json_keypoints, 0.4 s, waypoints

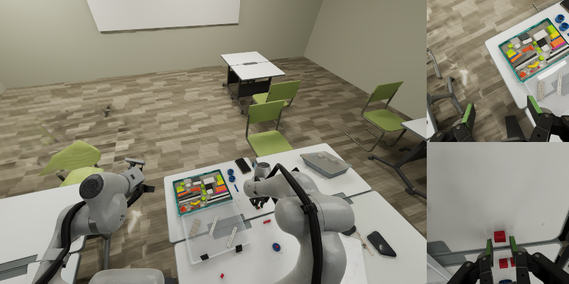R 474 -265 31, -24 -9 -97, 34 -94 0, 32. L 351 356 395, 49 -1 -87, -2 -100 -1, 88. Camera -55 5 1137, 70 4 -71, 7 -100 1
{"right": {"points": [503.0, -254.8, 147.2, 465.1, -240.9, 31.2, 482.8, -290.0, 31.3]}, "left": {"points": [292.7, 357.1, 500.0, 350.1, 302.5, 395.0, 352.6, 410.1, 395.6]}}

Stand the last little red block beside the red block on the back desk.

{"right": {"points": [501.8, -254.1, 187.9, 461.9, -237.8, 72.2, 481.7, -292.4, 72.3]}}
